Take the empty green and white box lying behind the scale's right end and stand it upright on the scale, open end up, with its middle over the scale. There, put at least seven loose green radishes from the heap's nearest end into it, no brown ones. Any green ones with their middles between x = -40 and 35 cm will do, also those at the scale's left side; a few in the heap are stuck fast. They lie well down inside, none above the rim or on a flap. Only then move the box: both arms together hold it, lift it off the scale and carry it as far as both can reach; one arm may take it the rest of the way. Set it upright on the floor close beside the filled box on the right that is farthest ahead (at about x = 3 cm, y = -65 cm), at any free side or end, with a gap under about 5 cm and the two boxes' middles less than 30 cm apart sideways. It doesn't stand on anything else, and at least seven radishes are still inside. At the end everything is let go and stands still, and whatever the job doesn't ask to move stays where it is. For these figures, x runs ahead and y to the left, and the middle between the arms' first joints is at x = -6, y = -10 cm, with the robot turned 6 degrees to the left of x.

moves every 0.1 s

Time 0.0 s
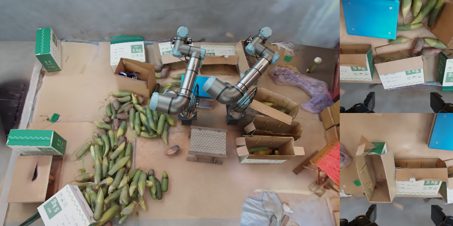C563 R662860579501588547400501501087 L526858579502587549400502500087

R496508505501495496489 L494507493498500500488
R492516511502491493489 L488513487496501500488
R486530520504484487489 L478524477493501500488
R480540527505478483490 L471532468491502500490
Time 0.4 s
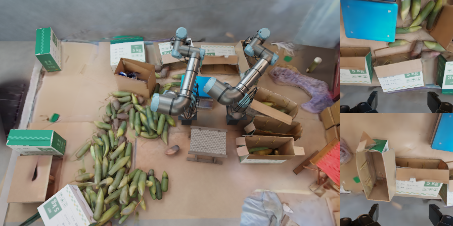C563 R661863581503587548400506494079 L524860576502589546400501501078

R476550532506473479495 L463540460489502500495
R473556536506470477500 L458545454487502500500
R470559538507468475500 L455549450486502500500
R469561539507467474500 L453551448486502500500
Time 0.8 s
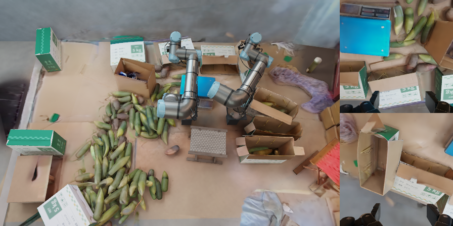C563 R655876590507584554407525472077 L514871566502593537400501502075

R468561539507466474500 L452552447485503500500
R468561539507466474500 L452553446485503500500
R468562539508466474500 L452553446485503500500
R468562539508466474500 L452554446485503499500
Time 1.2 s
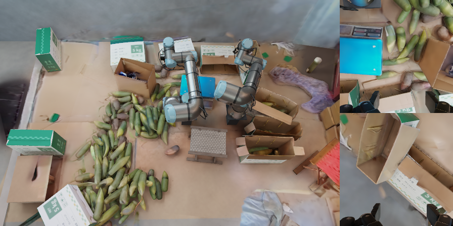C563 R648891600508579561427546450077 L502883554502597525400501504075

R468564539508467473500 L452554446485502499500
R468566538509467473500 L452554446485502499500
R468573535510467473500 L451554446485502500500
R468578533511468473500 L451554446485503500500
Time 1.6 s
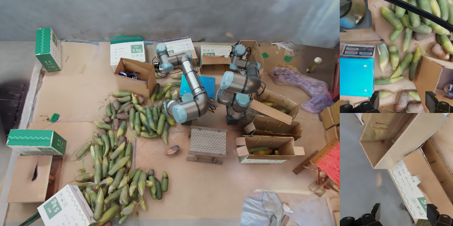C563 R641907610507573568455564437077 L490896541502599513400501506075

R468588527514470474500 L451554445485503500500
R469595522516472475500 L451553446485503500500
R472601513519477478500 L452553446485503500500
R475604505520481482500 L452552447485502500500
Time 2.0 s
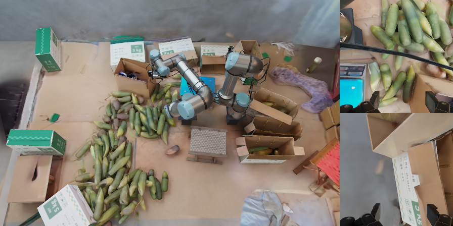C563 R635928617505563577484577438077 L477909528502600500400502508075

R481584499517486487500 L464539459489502500500
R484585492518490490500 L468536463490502500500
R486587485519493493500 L470533466491502499500
R489578483517496496500 L473530470491501500500
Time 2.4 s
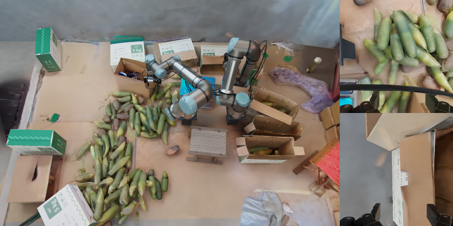C563 R631948617502551586497586449077 L469918519502600491400503510075

R491569482516497497500 L475527472492501500500
R494549485511499499500 L482520480494501500500
R496531489507499499500 L488513487496501500500
R498517493504500500500 L494507493
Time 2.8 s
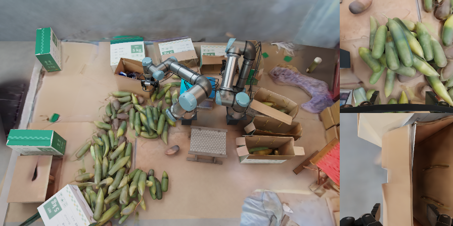C563 R629961613502542591499591458077 L464923514502599486401503510075

R499509497 L497504496
R500504499 L499502498
R500502500
hold
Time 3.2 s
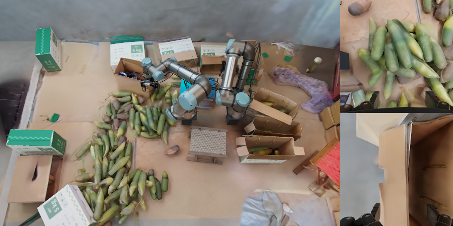C563 R629963613502541591499591459077 L463924513501599485401503511075

hold
hold
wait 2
R500505512 L492508493503499497500
R500509523 L485516486506499493500
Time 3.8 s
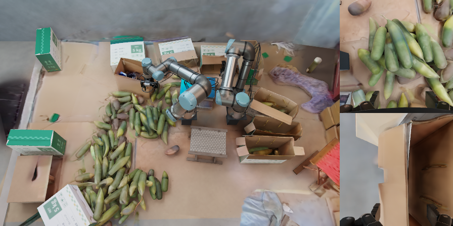C563 R629963614502541591499591459077 L463925513502599485401504510075

R500514534 L474528475510498489500
R500517540 L466537467513498486500
R500517541 L465537467513498486500
R500517540 L467535468513498487500
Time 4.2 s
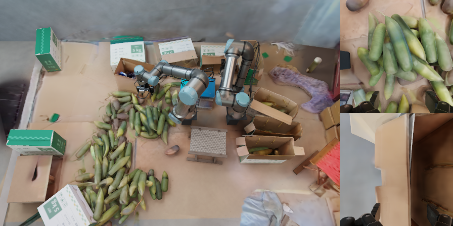C563 R629967622502541591499591459077 L456932506513599494401514510075

R500512530500500500460 L476525477509499491500
R499508520500500500460 L484516485506499494500
R499505511500500500460 L491509491504500497500
R499503505 L495504496
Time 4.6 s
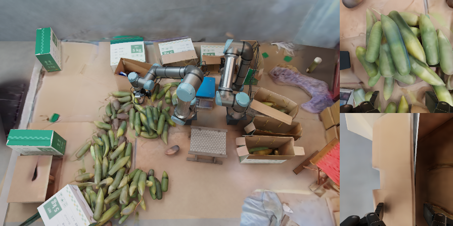C563 R629969628502541591499591459060 L451937502519598500402519510075

R500502502500500499460 L497502498
R500502500500500499460 L498501499
R500502500500500500461
R500501499500500500464
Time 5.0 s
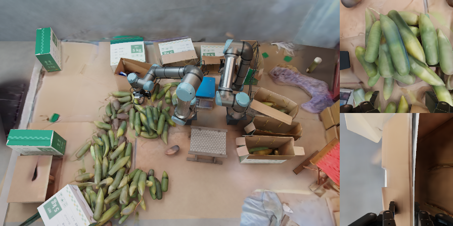C563 R629970629502541591499591459026 L451938501520598501402520510075

R500500499500500500469
R500500499500500500480
R500500499500500500480
R500500499500500500480
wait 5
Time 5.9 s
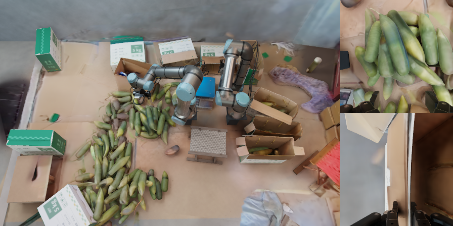C563 R629970628502540591499591460021 L451938502520598501402519510075

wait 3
R492494495500498501490
R484488490499496503490
R481477486498496503490
R480467485497496502490
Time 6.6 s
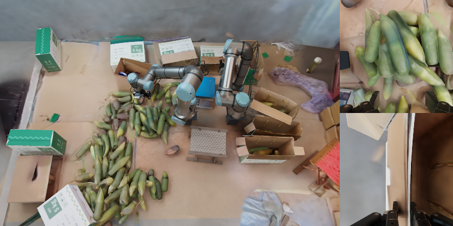C563 R627967626500541591499591459020 L451938501520598501402519510075

R484460485495497501490
R488455486494499500490
R491452486493500499482
R494451487492501498483
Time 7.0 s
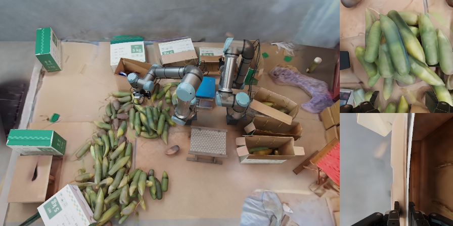C563 R624957623498546589499589454016 L451938501520598501402519510075

R495446485490501498484
R495441484488502498486
R492431479484502498487
R489423475480503498488
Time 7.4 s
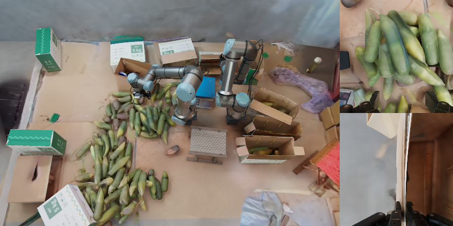C563 R622944620500555583500583445011 L451938501520598501402519510075

R486417469477504498490
R483413465474504499490
R478412461471505499490
R473412458469505500490
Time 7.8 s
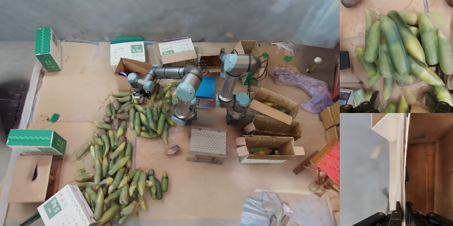C563 R619927614502570571498571430010 L451938501520598501402519510075

R464417455467505501490
R456421452465505501490
R444432451463504501490
R434443450462504501490
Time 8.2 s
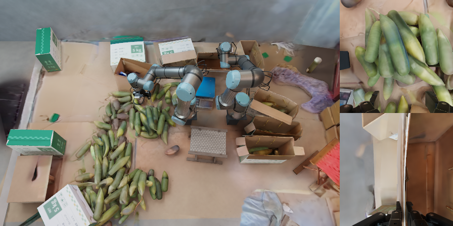C563 R610912606503586551495551414010 L451938501520598501402519510075

R422461451462503501490
R415478454464503501490
R414499460466503501490
R415516465468502501490
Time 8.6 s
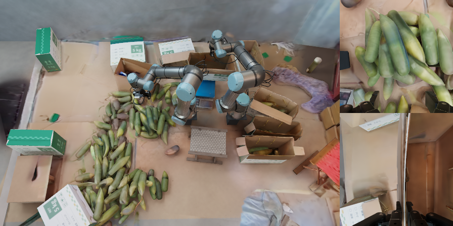C563 R590906596502598522492522403010 L451938501520598501402519510075

R427533474473502502490
R439545480477501502490
R458545488485501501490
R474542493490500501490
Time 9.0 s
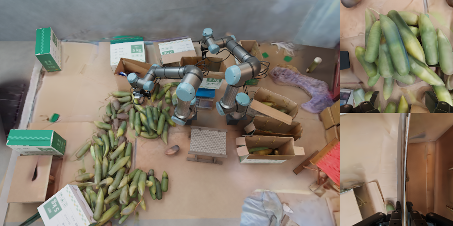C563 R575916590501600502490502400010 L451938501520598501402519510075

R485534497495500500490
R492527499
R496519499
R497511500
